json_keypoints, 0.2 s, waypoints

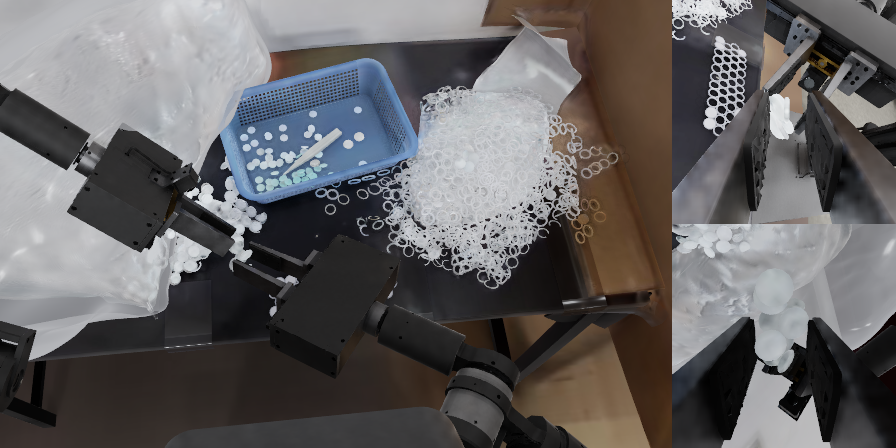R 365 66 158, 55 83 -12, -77 55 32, 24. L 389 97 186, -38 -75 -55, -83 1 56, 17. Camera 66 -6 868, 43 -4 -90, -10 -100 0
{"right": {"points": [299.5, -33.7, 173.3, 382.0, 53.3, 151.1, 348.1, 77.9, 165.5]}, "left": {"points": [434.1, 186.6, 252.0, 373.1, 97.3, 196.6, 403.9, 97.0, 175.8]}}

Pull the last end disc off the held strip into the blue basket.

{"right": {"points": [299.5, -33.7, 173.3, 372.7, 60.1, 155.0, 357.4, 71.2, 161.5]}, "left": {"points": [431.2, 180.5, 246.9, 371.4, 91.2, 190.7, 399.5, 90.9, 171.6]}}
